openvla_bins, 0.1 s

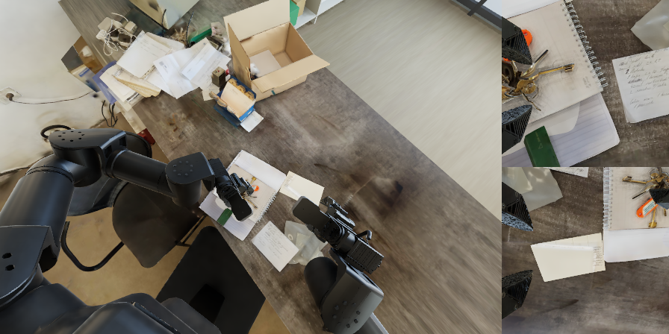R 210 137 642, 3 -9 100, 58 -81 -9, 50. L -32 122 772, 23 40 89, -83 55 -3, 52. Camera 813, 0 -31 -95

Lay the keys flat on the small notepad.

128 128 128 128 128 128 134 126 125 116 127 127 129 140
